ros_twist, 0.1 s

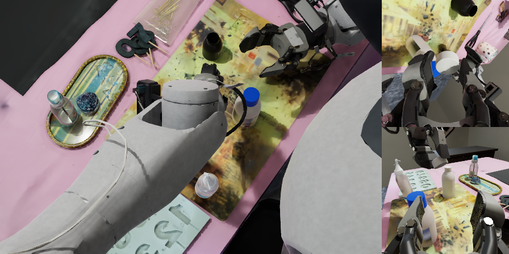R 289 -200 147, 44 89 16, 90 -44 -3, 70. L 315 -96 179, 18 -55 -81, 46 -68 57, 33. Camera 146 215 988, 18 -26 -95, -82 -57 0

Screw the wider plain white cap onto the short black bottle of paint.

right_twist: {linear: {x: 0.043, y: -0.069, z: -0.085}, angular: {x: -0.22, y: 0.13, z: -0.45}}
right_gripper: {position: 0.071}
left_twist: {linear: {x: 0.060, y: 0.006, z: -0.066}, angular: {x: 0.50, y: 0.38, z: 0.41}}
left_gripper: {position: 0.000}
